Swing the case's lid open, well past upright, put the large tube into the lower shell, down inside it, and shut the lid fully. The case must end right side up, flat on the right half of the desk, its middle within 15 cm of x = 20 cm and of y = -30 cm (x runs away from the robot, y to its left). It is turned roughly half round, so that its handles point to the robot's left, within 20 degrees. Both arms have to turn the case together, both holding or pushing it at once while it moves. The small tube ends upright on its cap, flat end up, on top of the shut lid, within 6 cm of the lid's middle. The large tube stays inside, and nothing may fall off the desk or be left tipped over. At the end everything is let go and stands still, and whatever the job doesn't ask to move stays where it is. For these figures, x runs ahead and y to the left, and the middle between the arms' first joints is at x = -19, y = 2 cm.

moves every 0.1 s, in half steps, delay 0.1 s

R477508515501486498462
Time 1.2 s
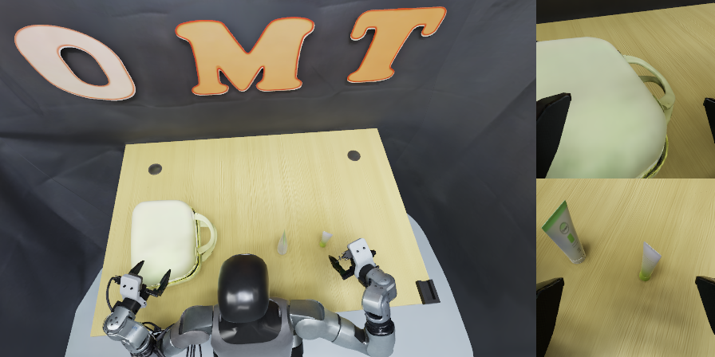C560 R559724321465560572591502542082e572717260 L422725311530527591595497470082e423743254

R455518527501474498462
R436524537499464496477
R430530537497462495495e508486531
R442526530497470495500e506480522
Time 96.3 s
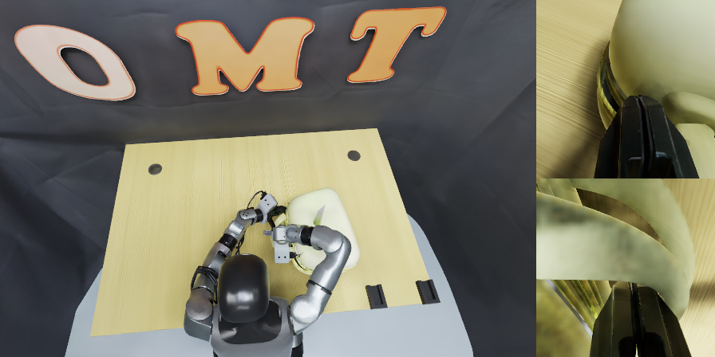C560 R514769348502597525400502502000e547697317 L522761373586534539545488412000e461737314

R499502496 L504492501
R499502498 L502494501
hold
hold
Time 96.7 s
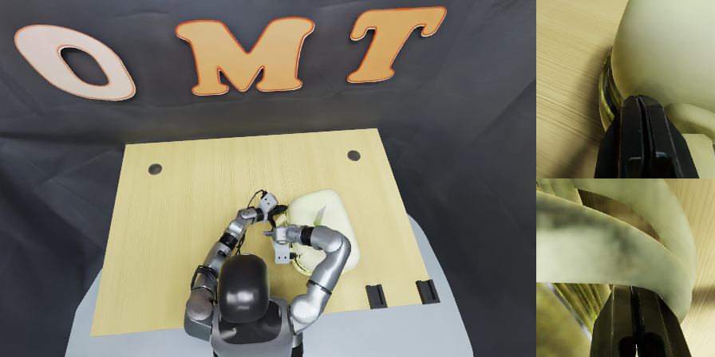C560 R514769347502597525400502502000e547697317 L523760373586532539545488411000e461737314

hold
R505492497500500494500 L491494504
R509486496497500487500 L484492506
R515480498498502485500 L480490507501500498500
R514482502499504487500 L479496509
R512480503500504492500 L479500509
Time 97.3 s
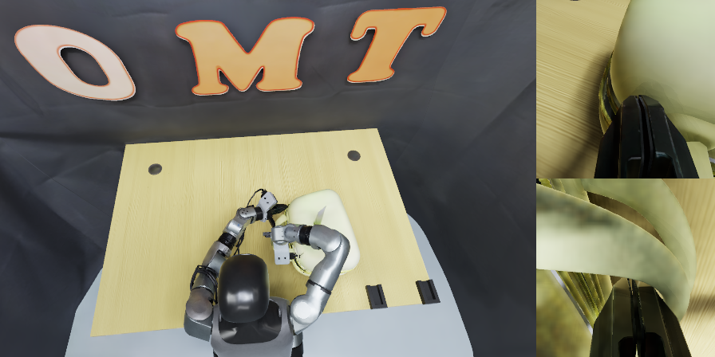C560 R514768345507597522400507500000e546696317 L522758373588530538543488410000e460736315

R509480504502504494500 L481500507
R507478504503504495500 L481500507
R507478506503504497500 L484502506
R505478505 L486502507
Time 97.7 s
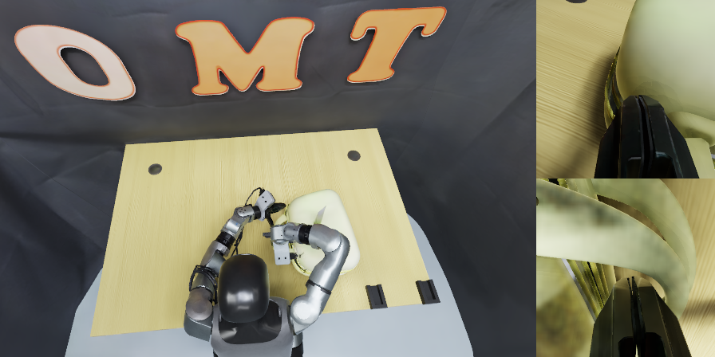C560 R515766344510597520401510500000e546694317 L521756373588530538542488410000e459736315

R505480505 L486502507
R504480507505502497500 L484502506
R505482505 L483502508
R505482505 L485504509
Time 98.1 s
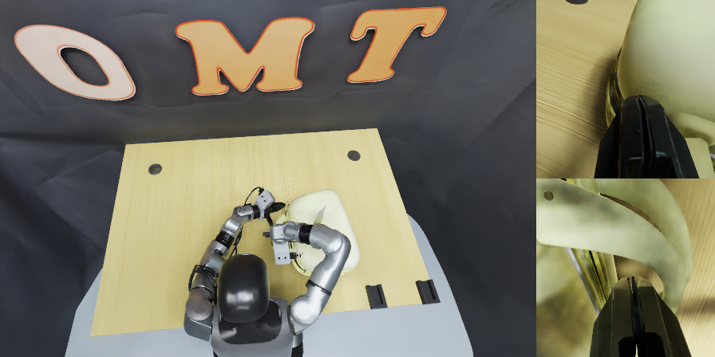C560 R515764344510597520401511499000e546693316 L520755373588530538542489410000e458736315

R505484505 L486506507
R505484505 L484506506
R505484505 L484504506
R504482507 L484506506
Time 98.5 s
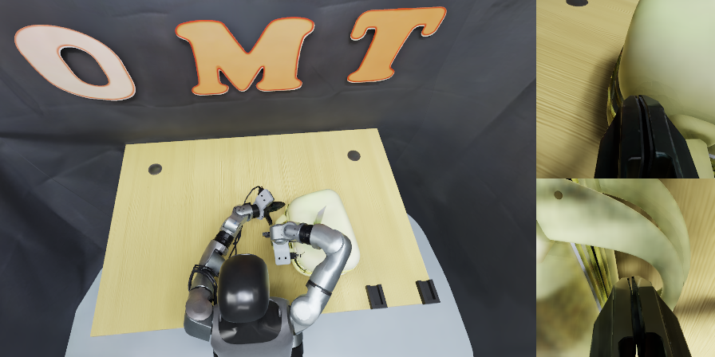C560 R515762343511597520401511499000e546692316 L520754374588529538542489410000e458735315

R504484507503504497500 L484508506
R505484505 L486506507
R504484507 L486506507
R504482507 L483506508
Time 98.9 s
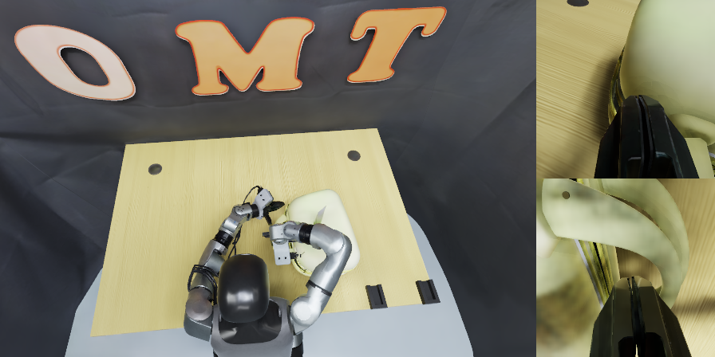C560 R515761343512597520401512499000e546692316 L519754374588529538542489410000e458735315

R504484507 L483504508
R504488507 L486506507
R504490507 L486508507
R504490507 L488506507
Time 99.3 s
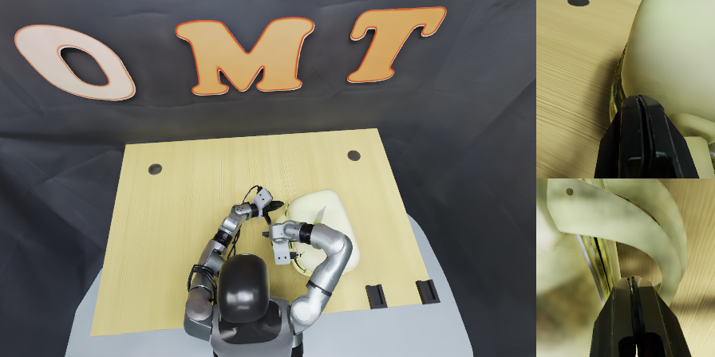C560 R515760343512597520401512499000e547691315 L519754374588530537542488410000e457735315

R504490509 L488508507
R504492509 L490508506
R502494507 L493504502
R502496507 L496504501
